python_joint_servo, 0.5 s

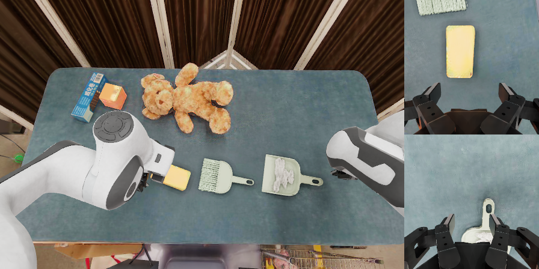R joints -11 4 -10 -141 3 144 28, 449 -423 129, 0 2 -100, -99 12 0, 52. L joints -20 -14 7 -156 3 142 44, 380 164 157, -1 0 -100, -97 24 1, 85. Camera 228 -1 863, 37 2 -93, 7 -100 0
right.servo_j([-0.194, 0.070, -0.180, -2.455, 0.053, 2.515, 0.488])
right.gripper.move(0.052)
left.servo_j([-0.343, -0.248, 0.129, -2.728, 0.048, 2.470, 0.771])
left.gripper.move(0.085)

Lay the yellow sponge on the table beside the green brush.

left.servo_j([-0.330, -0.288, 0.137, -2.750, 0.060, 2.452, 0.809])
